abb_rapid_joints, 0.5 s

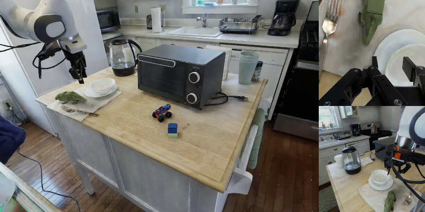R joints 10 6 8 -140 13 157 65, 505 174 122, 15 17 -97, 83 51 22, 45. Camera 26 -559 442, 71 46 -53, 51 -86 -6
MoveAbsJ [9.6,6.4,8.1,-140.3,13.0,157.0,65.3], vmax, fine, tool0;
g_MoveTo 44.5;

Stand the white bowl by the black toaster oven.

MoveAbsJ [-2.6,8.2,14.6,-140.8,51.8,165.5,9.4], vmax, fine, tool0;
g_MoveTo 44.9;
